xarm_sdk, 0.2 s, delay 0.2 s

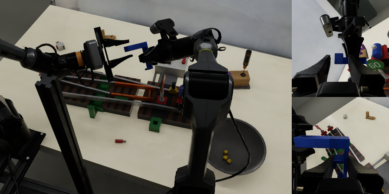R 328 -15 227, 6 81 -59, 86 -34 -38, 24. L 291 32 273, 64 -76 6, -51 -49 -71, 37. Camera -360 -317 960, 57 25 -78, 40 -92 0
right.set_servo_cartesian([328.2, -15.1, 227.1, -147.3, -45.5, 44.0])
right.set_gripper_position(206)
left.set_servo_cartesian([291.1, 32.0, 272.5, -85.0, -44.6, -143.3])
left.set_gripper_position(317)

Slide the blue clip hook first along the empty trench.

right.set_servo_cartesian([328.0, -15.4, 226.8, -147.3, -45.5, 44.0])
right.set_gripper_position(0)
left.set_servo_cartesian([299.1, 25.3, 272.3, -85.1, -44.1, -143.3])
left.set_gripper_position(230)
